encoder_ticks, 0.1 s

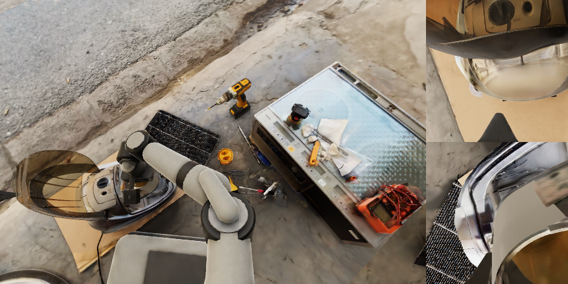R joints -67 2 -73 -70 -21 -35 -83, 382 117 271, -12 -8 -99, -11 99 -7, 6. L joints -76 111 -83 -101 33 -19 -61, 283 426 423, 32 -43 -84, -93 -33 -18, 0. Camera 254 -174 935, 38 11 -92, 8 -99 -9
1291,2066,1215,1246,1807,1647,1102,6,1189,3309,1108,897,2428,1832,1353,0

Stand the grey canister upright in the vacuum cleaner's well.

1277,2046,1195,1274,1812,1626,1133,0,1189,3309,1108,897,2428,1832,1353,0
